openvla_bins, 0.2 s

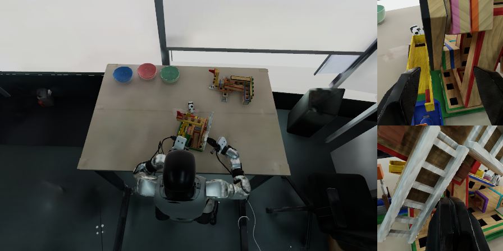R 97 75 1144, -81 -52 26, 59 -70 40, 0. L -12 65 1093, 39 -64 66, 91 38 -17, 53. Camera 1139, 2 -48 -88

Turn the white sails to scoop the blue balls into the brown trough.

128 128 128 128 128 128 0 109 118 129 126 134 143 167
